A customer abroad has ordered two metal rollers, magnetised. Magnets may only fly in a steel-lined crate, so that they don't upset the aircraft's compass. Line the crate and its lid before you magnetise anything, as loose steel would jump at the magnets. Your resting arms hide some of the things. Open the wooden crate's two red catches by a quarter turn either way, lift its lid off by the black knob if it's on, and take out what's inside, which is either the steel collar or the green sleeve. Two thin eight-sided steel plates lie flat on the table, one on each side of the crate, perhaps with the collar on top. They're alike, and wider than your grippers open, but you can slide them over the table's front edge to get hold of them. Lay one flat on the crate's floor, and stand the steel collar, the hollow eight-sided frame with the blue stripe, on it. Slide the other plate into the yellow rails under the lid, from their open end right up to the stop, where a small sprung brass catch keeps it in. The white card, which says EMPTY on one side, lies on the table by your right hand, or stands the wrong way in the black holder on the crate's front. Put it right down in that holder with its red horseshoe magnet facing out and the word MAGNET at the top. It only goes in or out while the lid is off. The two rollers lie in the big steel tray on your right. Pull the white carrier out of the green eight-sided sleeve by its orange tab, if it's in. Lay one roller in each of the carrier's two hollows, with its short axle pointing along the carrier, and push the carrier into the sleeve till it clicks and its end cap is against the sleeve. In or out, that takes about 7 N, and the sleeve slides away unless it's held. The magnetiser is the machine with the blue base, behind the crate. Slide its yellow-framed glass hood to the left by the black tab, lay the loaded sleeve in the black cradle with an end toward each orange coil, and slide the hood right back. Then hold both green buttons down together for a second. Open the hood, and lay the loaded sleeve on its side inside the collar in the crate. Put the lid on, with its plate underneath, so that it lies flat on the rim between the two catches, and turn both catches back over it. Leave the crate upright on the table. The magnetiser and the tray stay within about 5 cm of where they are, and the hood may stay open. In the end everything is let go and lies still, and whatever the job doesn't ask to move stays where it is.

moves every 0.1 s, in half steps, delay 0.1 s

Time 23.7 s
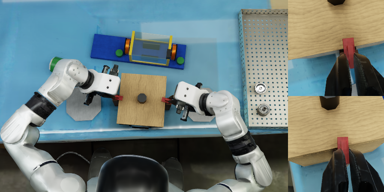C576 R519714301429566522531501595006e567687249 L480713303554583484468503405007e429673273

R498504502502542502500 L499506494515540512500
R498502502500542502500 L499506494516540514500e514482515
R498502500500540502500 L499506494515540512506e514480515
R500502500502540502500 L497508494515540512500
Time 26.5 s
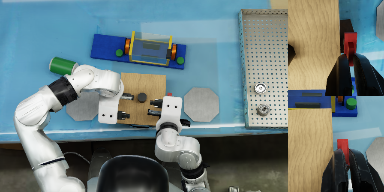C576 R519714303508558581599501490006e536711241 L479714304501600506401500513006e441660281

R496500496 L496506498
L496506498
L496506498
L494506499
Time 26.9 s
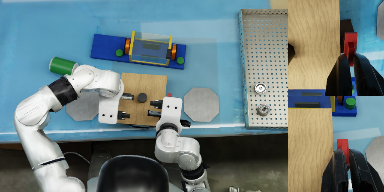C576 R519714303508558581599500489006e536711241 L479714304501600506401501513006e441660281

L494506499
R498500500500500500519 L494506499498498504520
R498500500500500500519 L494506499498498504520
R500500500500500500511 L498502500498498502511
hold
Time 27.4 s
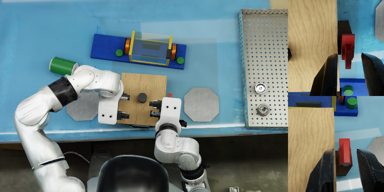C576 R518714302508558581600500490023e536711241 L478715304500600506401499513025e441660281

hold
hold
R502498502 L498498500
L500496500
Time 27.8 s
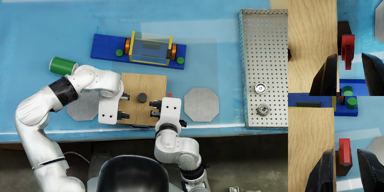C576 R518714302508558581600500490024e536711241 L478715303500600505401499513025e441660281

R513474511502500502500 L495468507
R511474511 L495468507
R505486506e483498512 L496480504
Re482502500 L500494500e500488498
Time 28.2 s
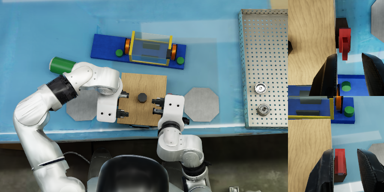C576 R520711304508556582599501490024e536711243 L477712304499600505401499512025e441658281

L500496502e500488498
R504504500
hold
hold
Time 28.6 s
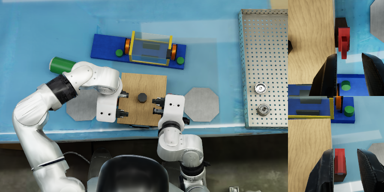C576 R520711304508556582599501490024e537710244 L477711304499600505401498512025e441657281

R512500515492498499500 L502496500500492500500
R528498533484496500500 L504492500500486500500
R535496543478498502511e638416566 L506490501500482500500
R528506539471500507511e594418554 L508488501500482500500
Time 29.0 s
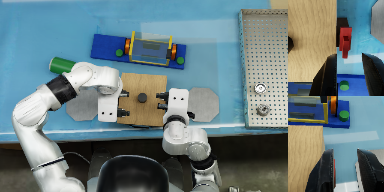C576 R525710308509559581600496492026e545706248 L478711304500600505400499507025e441657281

R522526540467498513516 L510492501500478500509
R543534548469498507511 L514494501500474500509e510480501
R549534547472496505506 L516496500500472500500e512478501
R560536532470496505500 L518500498498468500500
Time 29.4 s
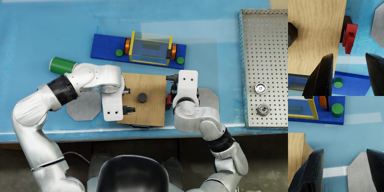C576 R530715315505574567600498495044e557695256 L479709304499600505400499493033e441655281

R566540515466496506500 L518502496498464500500
R551528507474500505500 L514498499500472500500
R548526493476498504500 L514498499500472500508
R552532480472496503500e509482505 L516498498500470500508
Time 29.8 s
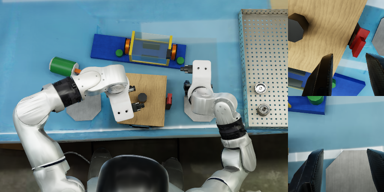C576 R539722317501586552600500498044e559689259 L482709304499600504403500474035e443653281

R550524483476496501500e507482505 L516496500500474500505
R530506495488498501500 L516496500500470500505e518482502
R515492505 L520494502500464500505e523480504
R509486509 L520498500500458500507
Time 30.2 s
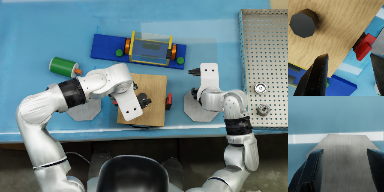C576 R545728313499592539600501501044e560687259 L485708303499600503409500458044e446652282

R507482511506504501500 L520500500498454500505
R507482511506504501500 L520496502500454500500
R507484511506504501500 L523494504502456500500
R503488510 L523492504502456500500
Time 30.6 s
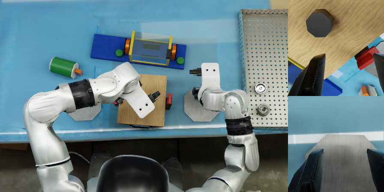C576 R546728313499592539600501500044e560687259 L489709302498600501424499435050e450651283

R503492508 L523492504502456498500
R502494504 L523492506502454498500
L521492508502454498500
L521492508502454500500
